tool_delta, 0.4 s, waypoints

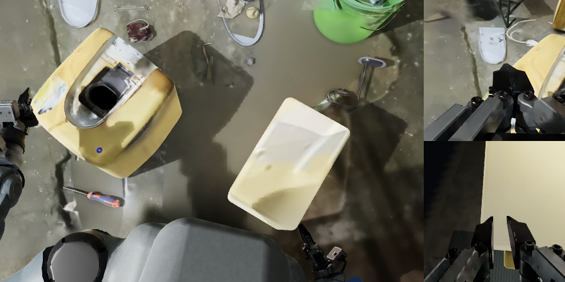R 257 1181 2, -43 -19 88, -8 98 17, 15. L -483 1009 353, -3 42 91, 100 0 3, 0. Camera 1443, 0 98 21, 100 0 0

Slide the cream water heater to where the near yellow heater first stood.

R493498505500494502501 L500500500500500500500
